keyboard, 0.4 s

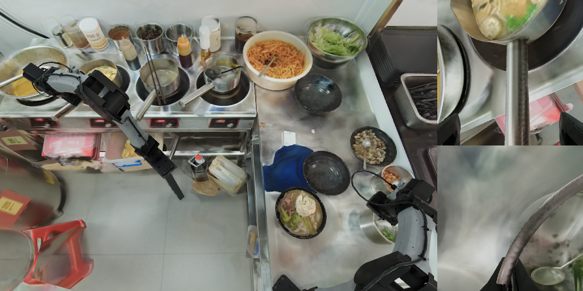R 585 864 162, 18 96 20, 68 3 -74, 5. L -636 790 644, -25 80 55, 75 52 -41, 77. Camera 965, 0 90 44, 100 0 0

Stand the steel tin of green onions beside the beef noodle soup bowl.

R> a57 r1 w1 x5
